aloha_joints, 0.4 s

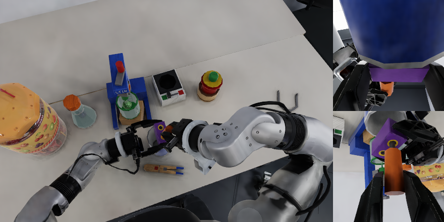R joints -74 -79 27 -37 -20 -47 67, 237 -77 201, 54 38 -75, -48 87 10, 19. L joints -67 43 -83 16 111 39 44, 255 -65 145, -6 -99 9, 99 -5 12, 52. Camera 90 -20 680, 37 -14 -92, -35 -94 0
[-1.165, 0.746, -1.457, 0.286, 1.936, 0.685, 0.773, 0.64, -1.288, -1.371, 0.473, -0.652, -0.344, -0.823, 1.163, 0.23]

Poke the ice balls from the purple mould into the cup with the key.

[-1.165, 0.746, -1.457, 0.286, 1.936, 0.686, 0.773, 0.49, -1.296, -1.371, 0.473, -0.652, -0.337, -0.825, 1.166, 0.00]
